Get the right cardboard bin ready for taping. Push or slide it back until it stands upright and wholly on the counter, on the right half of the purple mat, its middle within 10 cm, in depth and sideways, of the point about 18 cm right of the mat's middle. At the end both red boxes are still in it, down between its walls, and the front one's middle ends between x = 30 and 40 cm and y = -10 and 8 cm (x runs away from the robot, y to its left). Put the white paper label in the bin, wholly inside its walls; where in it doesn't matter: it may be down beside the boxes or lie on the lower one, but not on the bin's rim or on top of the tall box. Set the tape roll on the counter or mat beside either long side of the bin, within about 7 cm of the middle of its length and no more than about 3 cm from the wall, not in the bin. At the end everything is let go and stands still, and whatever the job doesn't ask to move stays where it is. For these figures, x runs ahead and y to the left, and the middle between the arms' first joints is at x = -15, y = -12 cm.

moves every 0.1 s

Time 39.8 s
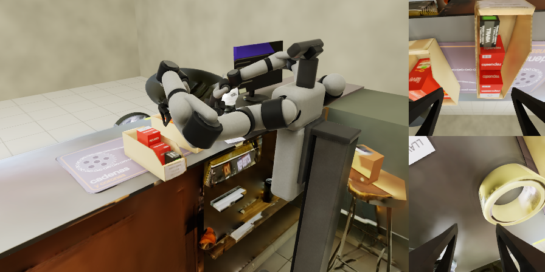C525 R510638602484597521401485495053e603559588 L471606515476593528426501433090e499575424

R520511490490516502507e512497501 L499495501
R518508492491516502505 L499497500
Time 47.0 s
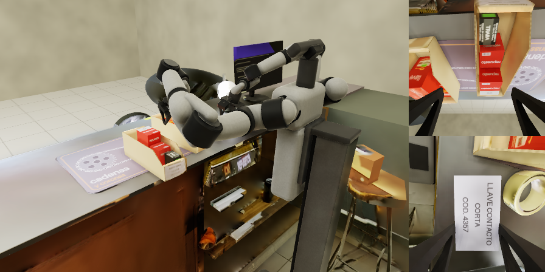C525 R525628581473596511418472550058e617548584 L471605515475593528426501433090e499574425

R489488491513483499500e491489495
R489489492513483499500e492492496
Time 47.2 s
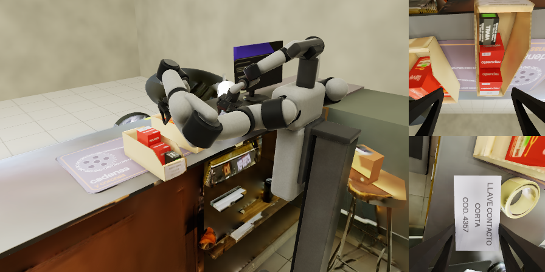C525 R523625580472595516413468537058e616546583 L471605515475593528426501433090e499574425

R489491492513484499500
R490493491513484498500
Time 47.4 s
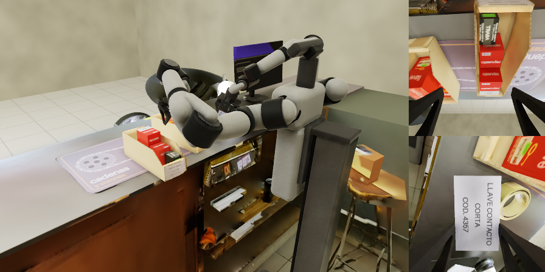C525 R520624579471593521409466525058e614544582 L471605515475593528426501433090e499574425

R488490491513483499500
R488492492513483499500
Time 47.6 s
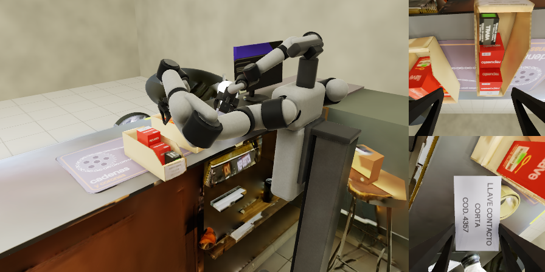C525 R518622577469591526407465511058e611541580 L471605515475593528426501433090e499574425

R487493491514483499500
R486494490514484499500e488494495
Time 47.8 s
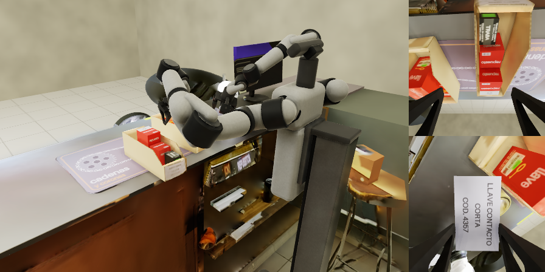C525 R515620576466588532407465497058e609538579 L471605515475593528426501433090e499574425

R485495489513484499500e488497497
R485498490512484498500
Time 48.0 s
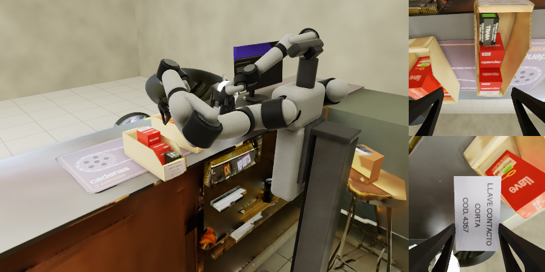C525 R512618573462585536407466483058e606537578 L471605515475593528426501433090e499574425

R486501490512484497500
R483499490513484499500
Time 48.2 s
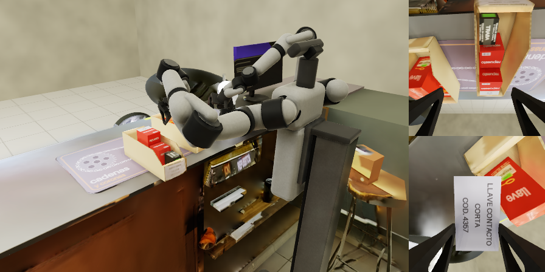C525 R509619572460583539409470471058e603536576 L471605515475593528426501433090e499574425

R481497489513483500500e486502499
R481498488513483500500e488506502
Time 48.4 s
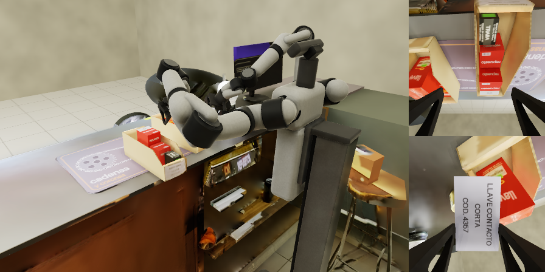C525 R505617569454578542414473457058e600535575 L471605515475593528426501433090e499574425

R483503489512485498500
R484505489512485498500
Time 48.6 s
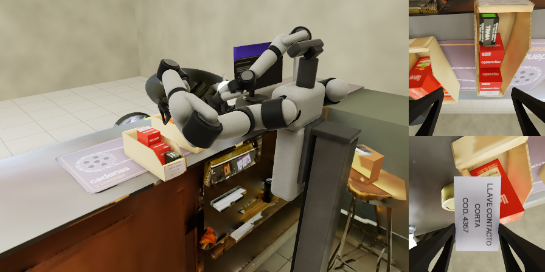C525 R501618567451576544418478447058e597536575 L471605515475593528426501433090e499574425

R483502489512485499500e487506501
R488500493508490499500e497513508
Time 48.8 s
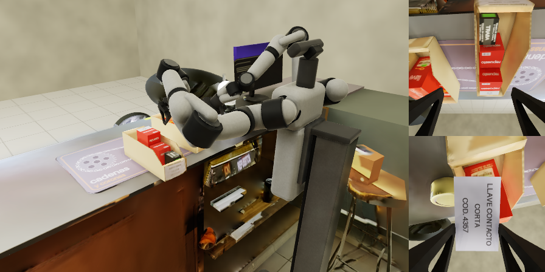C525 R498618566448572545423482438058e594535574 L471605515475593528426501433090e499574425

R492502495505492499500
R492503495505492499500
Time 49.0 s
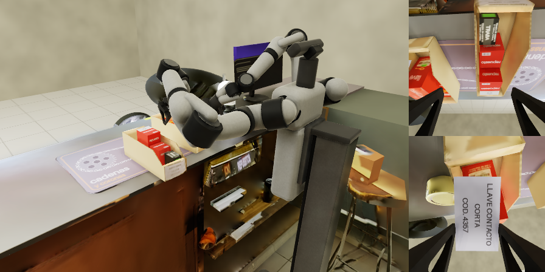C525 R496618564446571545427486434058e594538575 L471605515475593528426501433090e499574425

R491500495506492500500e497511506
R493502495506492499500e500515510
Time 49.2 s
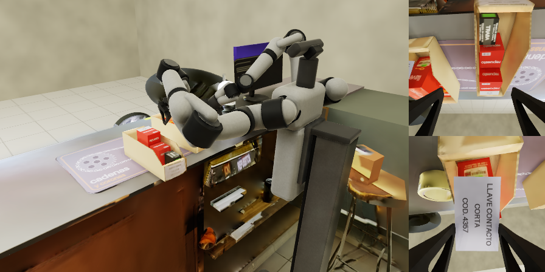C525 R494618563443569545431489428058e593539576 L471605515475593528426501433090e499574425

R497503498502496499500
R496502498502497500500
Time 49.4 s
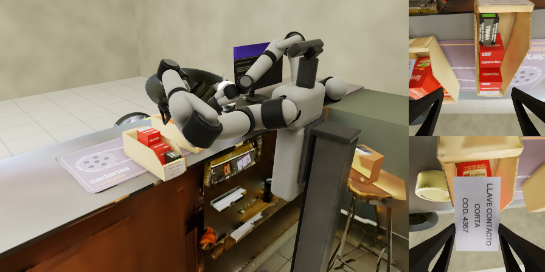C525 R494618563442568545432491427058e593541577 L471605515475593528426501433090e499574425

R494499497504495500500e501514508
R494500496504494500500e502518510
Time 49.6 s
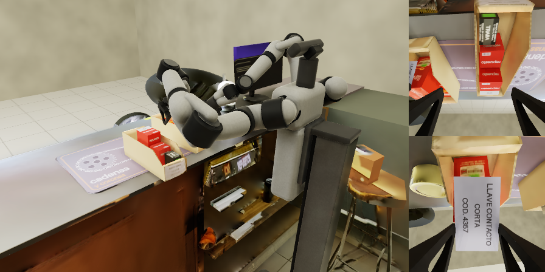C525 R492617562441567545435493425058e592542578 L471605515475593528426501433090e499574425

R496503497503495499500
R497502499502497499500
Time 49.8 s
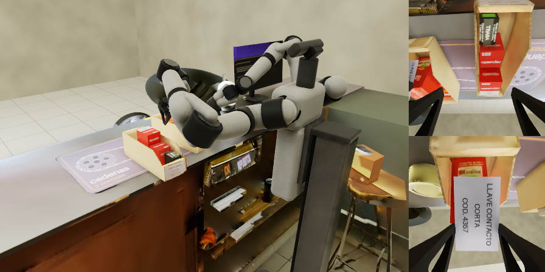C525 R492618561439566544437494422058e593545579 L471605515475593528426501433090e499574425

Re501507504
Re502507504
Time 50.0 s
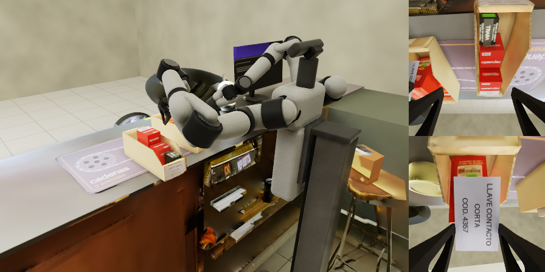C525 R491618561439566544438495422058e592545579 L471605515475593528426501433090e499574425

hold
hold
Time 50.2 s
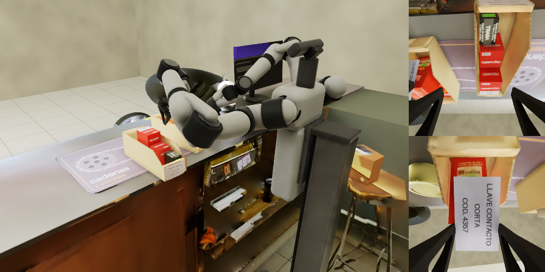C525 R491618561440566544438495422058e592546580 L471605515475593528426501433090e499574425

hold
R500509501500501501500
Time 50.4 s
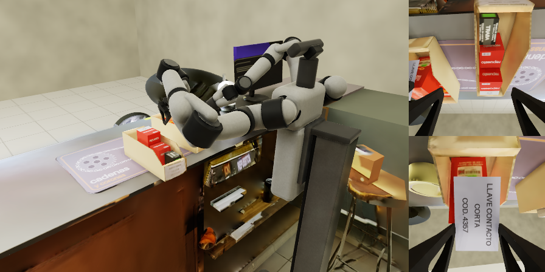C525 R491618561439566544438495422058e592547580 L471605515475593528426501433090e499574425

R499518501
R500527501e493524509
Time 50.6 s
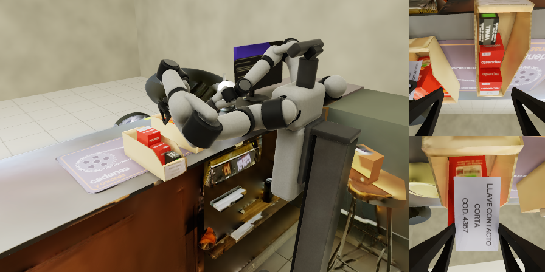C525 R490621562438565545437494422058e591549581 L471605515475593528426501433090e499574425

R502530498e494527509
R502529499
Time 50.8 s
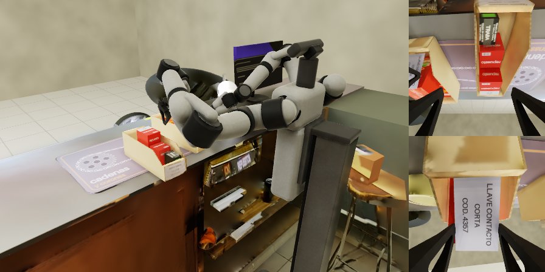C525 R491627561439566544438494422058e590554583 L471605515475593528426501433090e499574425

R500525499
R500523500
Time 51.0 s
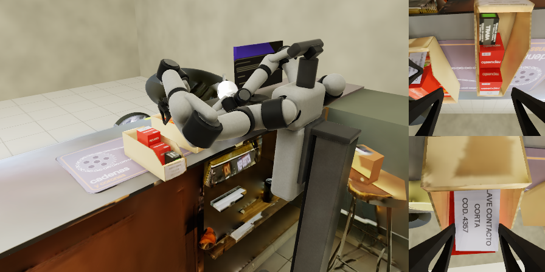C525 R491631562439565545437495422058e588556583 L471605515475593528426501433090e499574425

R501524499
R500515499500500500514e497514503
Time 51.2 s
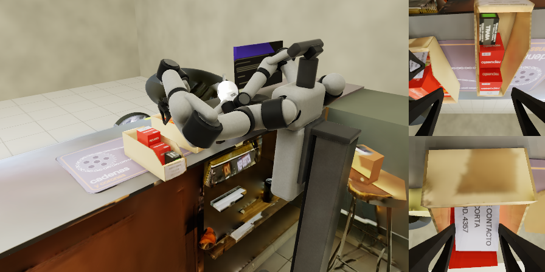C525 R491635562439565545437495423058e587558583 L471605515475593528426501433090e499574425

R500506498500500500510e500510503
R500501499500500500506
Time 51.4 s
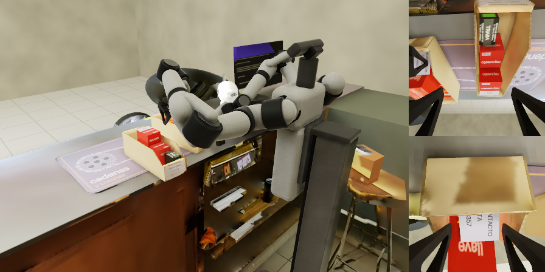C525 R491637561439566545437495422068e587560584 L471605515475593528426501433090e499574425

hold
hold
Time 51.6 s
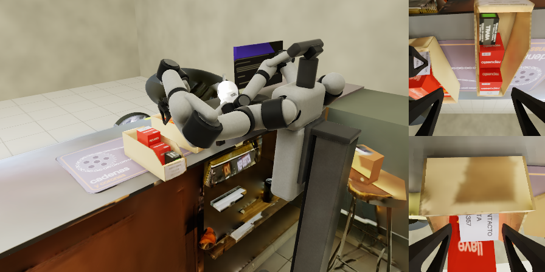C525 R491637561439566545437495422068e587560584 L471605515475593528426501433090e499574425

hold
R508488493
R516477486
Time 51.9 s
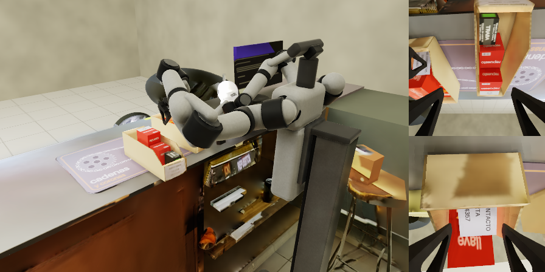C525 R493634559439565544438494422068e589560584 L471605515475593528426501433090e499574425

R525472489497501495507
R529470498494502490507
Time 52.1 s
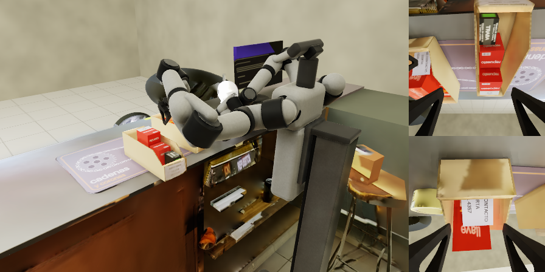C525 R498629557443570542437495422072e594557584 L471605515475593528426501433090e499574425

R529468507492503488513
R529470509491503486510
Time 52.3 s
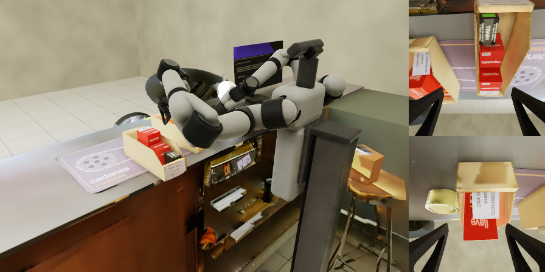C525 R505624558451578538436497423080e601554585 L471605515475593528426501433090e499574425

R525474510491504487512
R520474509492503491508e524498500
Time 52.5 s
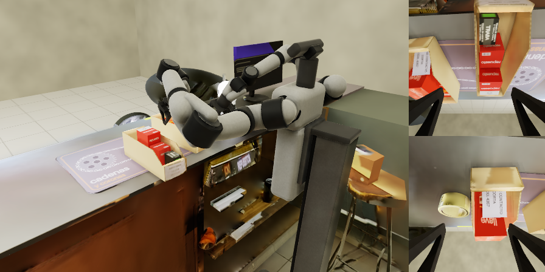C525 R510619560460585534434499425087e607552585 L471605515475593528426501433090e499574425

R511486505496502495500e513502501
R503495502
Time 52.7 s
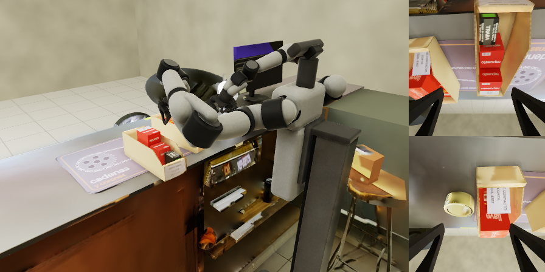C525 R511615561462586533433499426089e609552585 L471605515475593528426501433090e499574425

hold
R501502498
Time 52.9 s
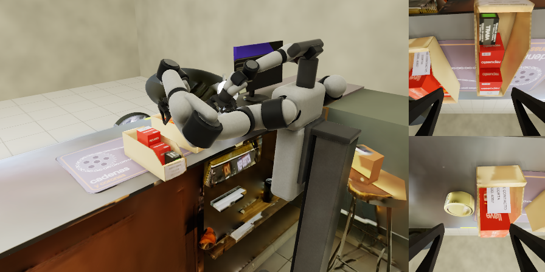C525 R511615561462586533433499426089e609552585 L471605515475593528426501433090e499574425

R501502498
hold
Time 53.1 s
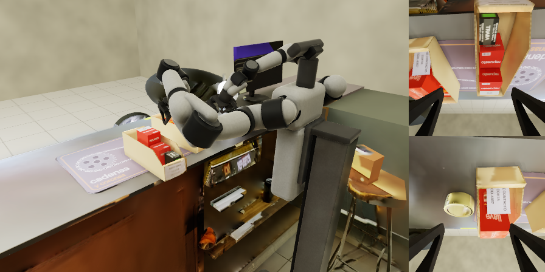C525 R511616561462586533433499426089e609552585 L471605515475593528426501433090e499574425

hold
hold
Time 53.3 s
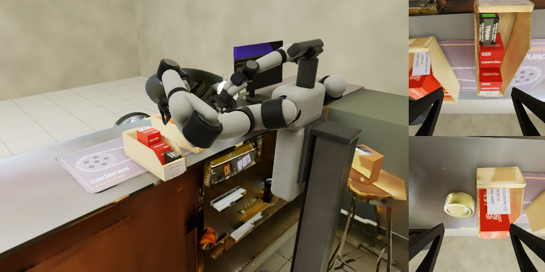C525 R511616561462586533433499426089e609552585 L471605515475593528426501433090e499574425

hold
hold
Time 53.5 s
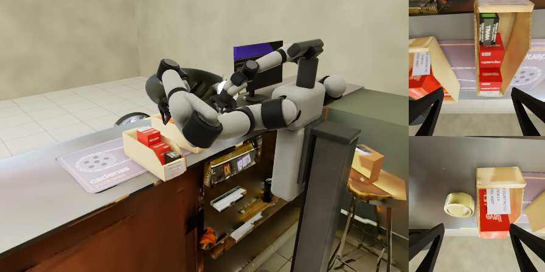C525 R511616561462586533432499426089e609552585 L471605515475593528426501433090e499574425

hold
hold
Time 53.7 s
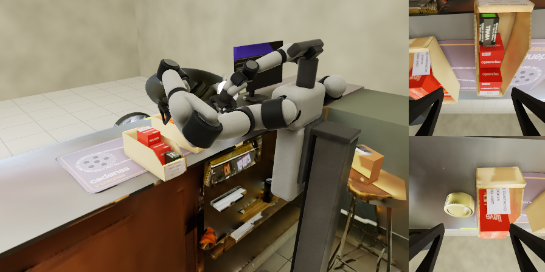C525 R511616561462586533432499426089e609552585 L471605515475593528426501433090e499574425

hold
hold
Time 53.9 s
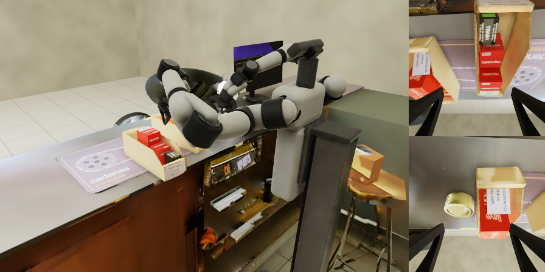C525 R511616561462586533432499426089e609552585 L471605515475593528426501433090e499574425

hold
hold
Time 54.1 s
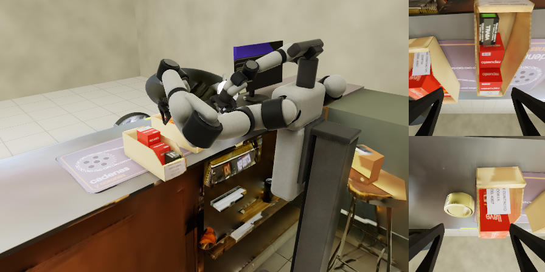C525 R511616561462586533432499426089e609552585 L471605515475593528426501433090e499574425

hold
hold
